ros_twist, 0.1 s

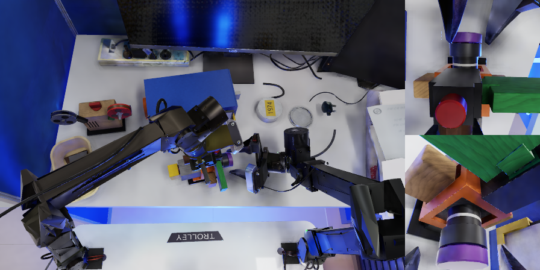R 240 -112 64, 13 93 -35, 69 16 70, 65. L 232 -32 144, 6 -26 -96, -97 -23 0, 22. Camera 7 -2 856, 37 -3 -93, -2 -100 3

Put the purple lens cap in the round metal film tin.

right_twist: {linear: {x: -0.001, y: 0.002, z: -0.005}, angular: {x: 0.00, y: 0.02, z: 0.02}}
right_gripper: {position: 0.025}
left_twist: {linear: {x: -0.017, y: -0.008, z: -0.002}, angular: {x: -0.02, y: 0.06, z: -0.02}}
left_gripper: {position: 0.000}
